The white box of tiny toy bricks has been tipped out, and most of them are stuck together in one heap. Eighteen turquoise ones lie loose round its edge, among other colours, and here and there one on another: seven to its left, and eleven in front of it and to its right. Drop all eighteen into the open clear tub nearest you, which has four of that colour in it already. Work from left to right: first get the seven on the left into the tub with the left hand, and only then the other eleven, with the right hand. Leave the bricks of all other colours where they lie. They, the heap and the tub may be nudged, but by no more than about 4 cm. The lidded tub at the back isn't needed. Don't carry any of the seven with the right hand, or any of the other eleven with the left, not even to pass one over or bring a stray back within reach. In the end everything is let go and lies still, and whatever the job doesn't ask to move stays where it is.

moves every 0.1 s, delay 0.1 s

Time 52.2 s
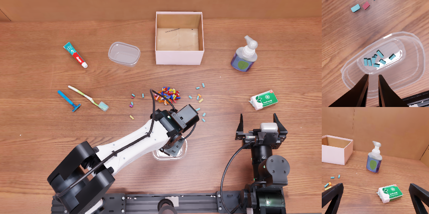C570 R573683308508509599597478494091 L503713290499600499588501452015

L501504499
hold
hold
hold
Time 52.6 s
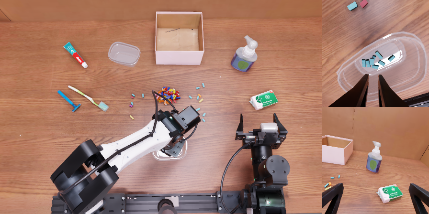C570 R573683308508509599597478494091 L504714290498600499588501452015

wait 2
L497490506500494500500
L495480511500488500500
L492475525501485500500
L493472540503483497500
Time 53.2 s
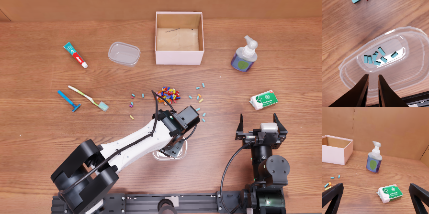C570 R573683308508509599597478494091 L502713289495600496590502457015

L492475543504485497500
L488484542502487499500
L486489543502488499500
L484491547502488499500
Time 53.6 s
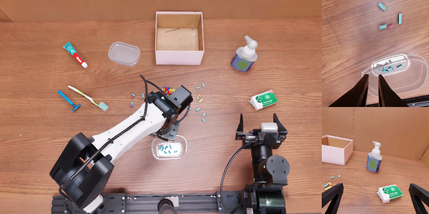C570 R573683308508509599597478494091 L499707301498600497596502472015

L488491537502491499500
L489494537502492499500
L487496539502492499500
L483499545502490500500
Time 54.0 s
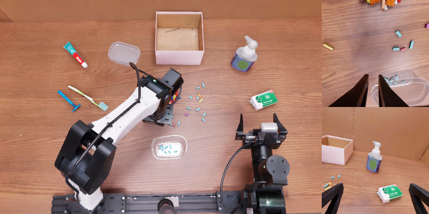C570 R573683308508509599597478494091 L495708313498600497599501484015

L486497536502493500500
L487499535502493500500
L485502538502492500500
L482505543502490500500
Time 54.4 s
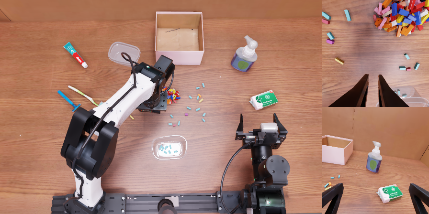C570 R573683308508509599597478494091 L491710324498600497600501494015

L484504535502492500500
L487504530503493499500
L490503526504493499500
L491504526504493499500
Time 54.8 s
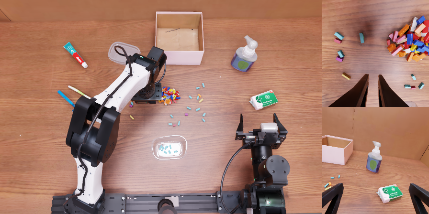C570 R573683308508509599597478494091 L487714332498600496600502502015

L492503524504494499500
L493501522504495499500
L493499520504495499500
L494498519504495499500
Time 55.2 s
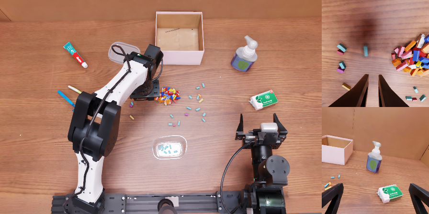C570 R573683308508509599597478494091 L485718336499600497600501507015

L494498519504495499500
L494499519504496499500
L494499519504496499500
L494497517504496499500
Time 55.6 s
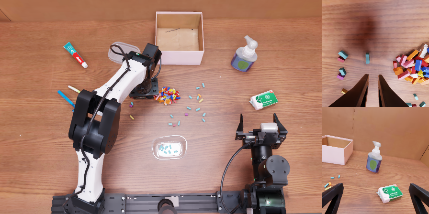C570 R573683308508509599597478494091 L484720338499600498600501510015

L495495514504497499500
L496493513503498500500
L496493511503498500500
L496493511503498500500
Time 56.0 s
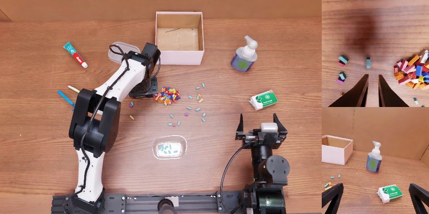C570 R573683308508509599597478494091 L484720340500600499599500511015

L496493510503498500500
L496494509
L497496506
L498498503
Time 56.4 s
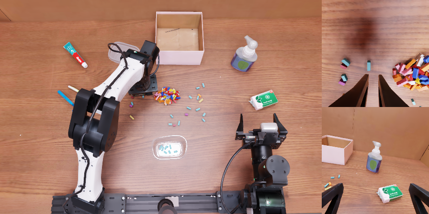C570 R573683308508509599597478494091 L483719342500600501599499512015

hold
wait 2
L497506501499500500500
L495512502498499501500
L495516501497500501500
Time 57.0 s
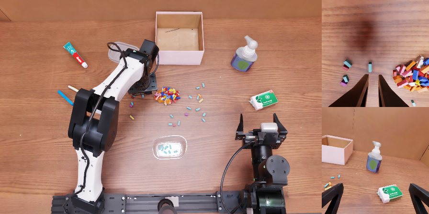C570 R573683308508509599597478494091 L483719343500600501599500513015

L497517498497500501500
L499514498497501501500
L500512498
L500512498498501501500
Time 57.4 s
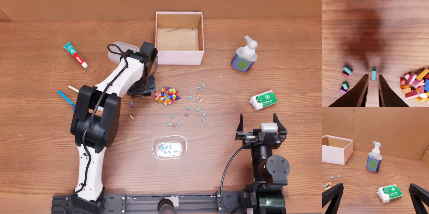C570 R573683308508509599597478494091 L481724342498600497599502514015

L500510498
L500507498499501500495
L500505499499501500495
L501504498499501500495
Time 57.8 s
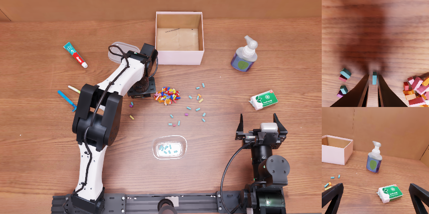C570 R573683308508509599597478494091 L481726342497600496599503514012

L501504499499501500495
L501504499
L500504499
L500504498
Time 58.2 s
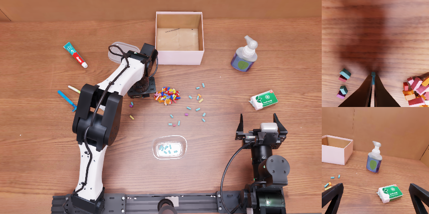C570 R573683308508509599597478494091 L481726342498600496599503514004

L500504498
L501497500501501499500
L502491502503501499500
L502483502504501498500
L502475502505501498500
L501465500506500498500
L500455498506500497500
L501457499507500497500
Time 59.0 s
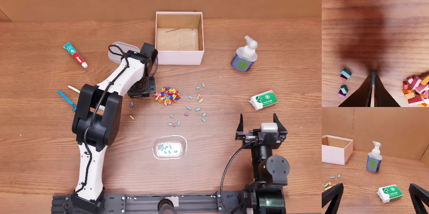C570 R573683308508509599597478494091 L481724342498600496599503513004

L502466502507500497500
L501476501505500498500
L500482499503500499500
L501482499503500498500
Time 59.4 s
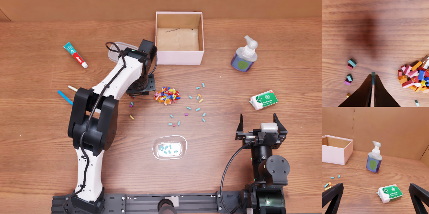C570 R573683308508509599597478494091 L481719342499600499599501513004

L501482500504500498500
L501483500503500498500
L500488498
L500496497
L500502498
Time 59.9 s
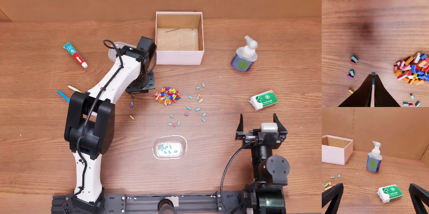C570 R573683308508509599597478494091 L481714342500600503599500513004

L500503498
L500503497
L499503498
L500502499
hold
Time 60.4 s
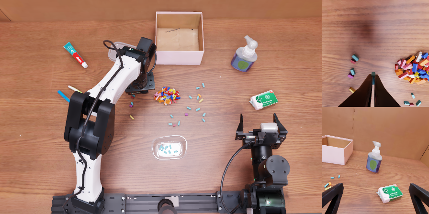C570 R573683308508509599597478494091 L481714342500600502599500513004

hold
L506494488500504500500
L511487476500507501500
L510486480500507501500
L517483478502508500500
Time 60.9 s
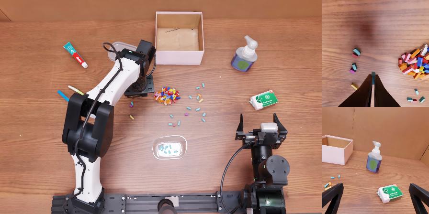C570 R573683308508509599597478494091 L481714338499600500599501511004

L519485472502508500500
L520487465500508500500
L522487464501508500500
L522489463501507500500
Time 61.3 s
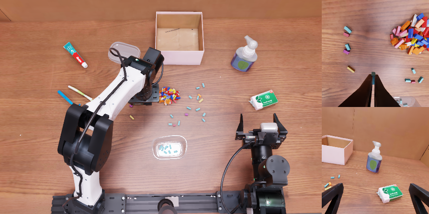C570 R573683308508509599597478494091 L486709328499600500600501502004

L521492462500507500500
L521494462500506500500
L520496461500506500500
L520498462500505500500
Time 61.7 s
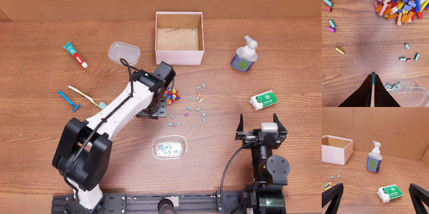C570 R573683308508509599597478494091 L492707315498600499600502493004

L521501462501505500500
L521503464501505500500
L520505467501505500500
L515503478
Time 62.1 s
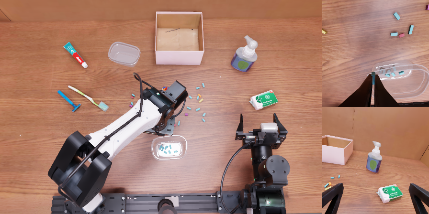C570 R573683308508509599597478494091 L497707301497600498599503484004

L512507483501501499500
L511509486501501499500
L510511486501502499500
L509509488
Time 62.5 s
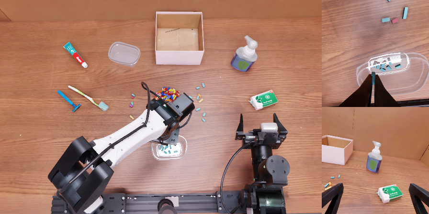C570 R573683308508509599597478494091 L500710295497600498598503480004

L508507490501502499500
L508505491
L508505492
L508505493501501499500
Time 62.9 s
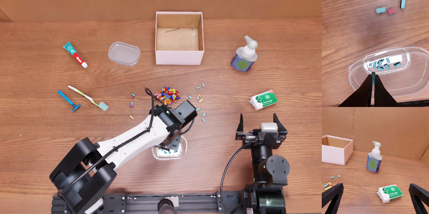C570 R573683308508509599597478494091 L501713292496600498597503478004

L508505493
L508504494
L506503495500501499520
L505502497500500499520
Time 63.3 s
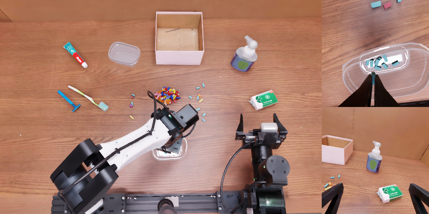C570 R573683308508509599597478494091 L502714291497600498597503477009

L505502498501500499510
L504502498
L504502498
L503501498
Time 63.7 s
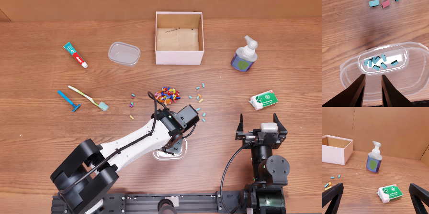C570 R573683308508509599597478494091 L503714290497600498597502477023

L502500499
hold
hold
hold
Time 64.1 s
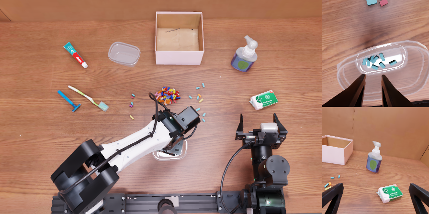C570 R573683308508509599597478494091 L503714290497600499597502477023

hold
L498490505500504500500
L495481510500507500500
L491475522500509499500
L490472537502509497500
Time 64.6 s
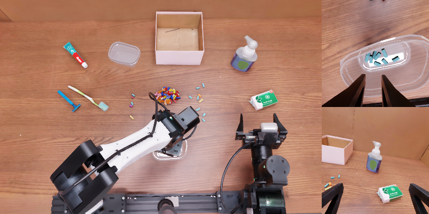C570 R573683308508509599597478494091 L502713289495600497596504474023

L490477538503508497500
L487483538502510498500
L484488539501511499500
L481492543501510499500
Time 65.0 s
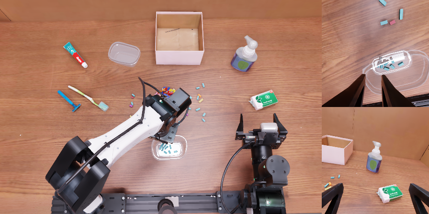C570 R573683308508509599597478494091 L498706300498600499595501469023

L480499543500511500500
L479504542499511502500
L479505541499511502500
L479507542499511501500
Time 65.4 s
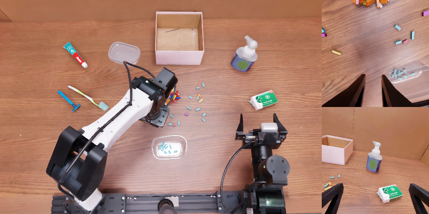C570 R573683308508509599597478494091 L491705313500600500593500463023

L477509542499511501500
L477510542499511501500
L477513541498511501500
L478515540499511501500
